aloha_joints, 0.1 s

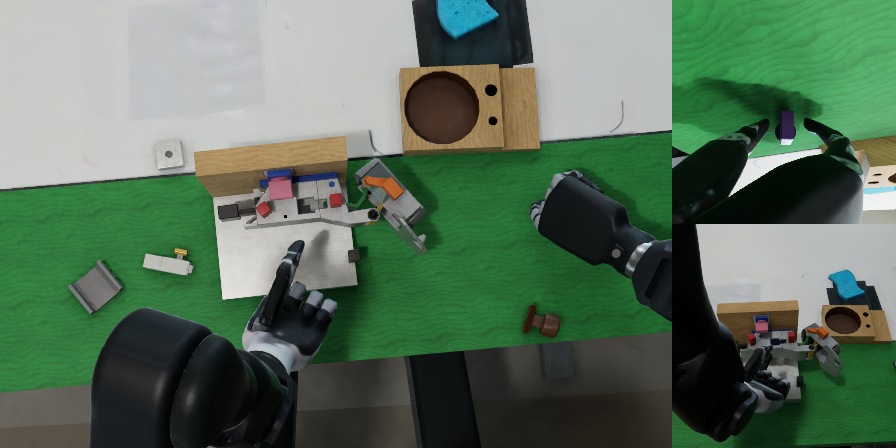R joints -53 -63 80 3 -55 -9 -9, 469 -280 12, 47 -15 -87, 31 95 0, 33, tips 6 94 173, 8 145 187, -6 94 121, -25 98 124, -43 98 120. L joints -124 12 -146 -38 98 -16 -34, 420 59 154, 96 -30 0, 1 3 -100, 22, tips 5 116 163, 5 163 167, 14 113 108, 34 116 106, 51 119 104. Camera 306 23 1218, 13 -1 -99, -5 -100 0
[-2.171, 0.210, -2.554, -0.667, 1.719, -0.285, -0.589, 0.24, 0.005, 0.116, 0.163, 0.005, 0.163, 0.167, 0.014, 0.113, 0.108, 0.034, 0.116, 0.106, 0.051, 0.119, 0.104, -0.931, -1.104, 1.400, 0.060, -0.966, -0.150, -0.149, 0.36, 0.006, 0.094, 0.173, 0.008, 0.145, 0.187, -0.006, 0.094, 0.121, -0.025, 0.098, 0.124, -0.043, 0.098, 0.120]

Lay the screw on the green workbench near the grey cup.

[-2.171, 0.210, -2.554, -0.667, 1.719, -0.285, -0.589, 0.22, 0.005, 0.115, 0.163, 0.005, 0.164, 0.168, 0.014, 0.113, 0.108, 0.034, 0.116, 0.106, 0.051, 0.119, 0.104, -0.925, -1.103, 1.398, 0.052, -0.967, -0.135, -0.146, 0.33, 0.006, 0.095, 0.173, 0.008, 0.145, 0.187, -0.006, 0.094, 0.121, -0.025, 0.098, 0.124, -0.043, 0.098, 0.120]
